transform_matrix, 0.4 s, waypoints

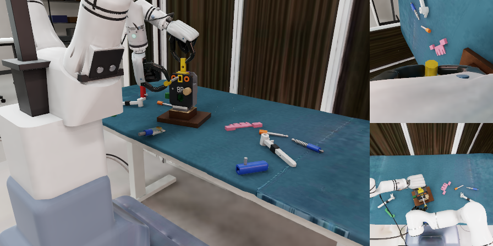R 339 17 172, 51 -71 -48, -16 47 -87, 15, tips -8 100 115, -25 113 146, -24 69 86, -40 74 73, -55 78 62. L 460 57 225, -1 -1 -100, 29 -96 1, 17, tips -13 97 116, 3 116 149, 10 72 83, 28 75 80, 45 79 71. Camera -314 -648 377, 70 63 -35, 67 -74 0
right matrix: -0.848 -0.162 0.505 0.339 -0.516 0.472 -0.714 0.017 -0.123 -0.866 -0.484 0.172; gripper: 0.015; thumb: -0.008 0.100 0.115; index: -0.025 0.113 0.146; middle: -0.024 0.069 0.086; ring: -0.040 0.074 0.073; little: -0.055 0.078 0.062
left matrix: 0.958 0.287 -0.013 0.460 0.287 -0.958 -0.011 0.057 -0.016 0.006 -1.000 0.225; gripper: 0.017; thumb: -0.013 0.097 0.116; index: 0.003 0.116 0.149; middle: 0.010 0.072 0.083; ring: 0.028 0.075 0.080; little: 0.045 0.079 0.071

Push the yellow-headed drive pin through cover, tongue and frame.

right matrix: -0.848 -0.161 0.505 0.339 -0.515 0.472 -0.715 0.017 -0.123 -0.867 -0.483 0.171; gripper: 0.000; thumb: -0.009 0.100 0.116; index: -0.025 0.114 0.146
left matrix: 0.958 0.287 -0.015 0.459 0.287 -0.958 -0.013 0.056 -0.018 0.008 -1.000 0.210; gripper: 0.000
